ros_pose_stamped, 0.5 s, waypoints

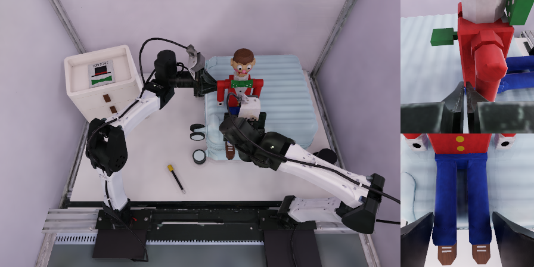R 247 -130 278, 90 -1 -44, -1 -100 0, 73. L 388 -61 325, 0 -100 -3, -100 0 -3, 0. Camera -198 -24 971, 52 4 -85, 1 -100 -4
right_pose: {position: {x: 0.2472, y: -0.1297, z: 0.2780}, orientation: {x: 0.847, y: -0.002, z: 0.531, w: 0.004}}
right_gripper: {position: 0.0733}
left_pose: {position: {x: 0.3875, y: -0.0608, z: 0.3249}, orientation: {x: 0.499, y: -0.516, z: 0.501, w: 0.484}}
left_gripper: {position: 0.0000}

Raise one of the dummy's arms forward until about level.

right_pose: {position: {x: 0.2472, y: -0.1289, z: 0.2779}, orientation: {x: 0.847, y: -0.002, z: 0.532, w: 0.005}}
right_gripper: {position: 0.0269}
left_pose: {position: {x: 0.3941, y: -0.0639, z: 0.3098}, orientation: {x: 0.513, y: -0.506, z: 0.491, w: 0.490}}
